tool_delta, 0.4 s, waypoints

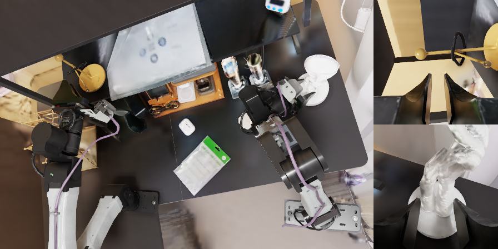R 59 1014 358, 83 10 55, 56 2 -83, 49. L -575 706 326, 4 9 99, 0 100 -9, 18. Camera 1083, -30 92 25, 95 31 0

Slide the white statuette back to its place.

R506497495531497498484 L500500500500500500501
